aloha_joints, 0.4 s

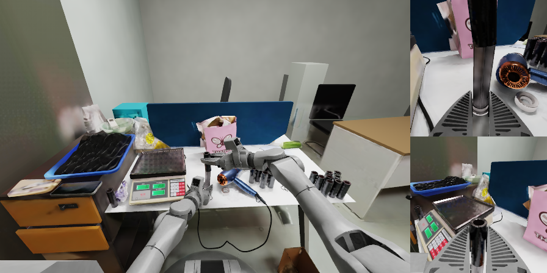R joints -64 -15 -15 -88 4 -30 44, 434 19 193, 58 73 -36, 79 -62 1, 35. L joints 80 -1 17 -77 1 16 -4, 428 11 20, 86 -31 -41, -34 -94 0, 35. Base. Camera -240 27 658, 89 -1 -46, -1 -100 0
[1.391, -0.016, 0.291, -1.345, 0.014, 0.277, -0.062, 0.29, -1.124, -0.260, -0.253, -1.543, 0.070, -0.520, 0.760, 0.29, 0.000, 0.000, 0.000]

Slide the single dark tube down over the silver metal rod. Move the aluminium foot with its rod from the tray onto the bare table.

[1.391, -0.016, 0.291, -1.345, 0.014, 0.277, -0.062, 0.20, -1.178, -0.246, -0.217, -1.467, 0.103, -0.331, 0.760, 0.17, 0.000, 0.000, 0.000]
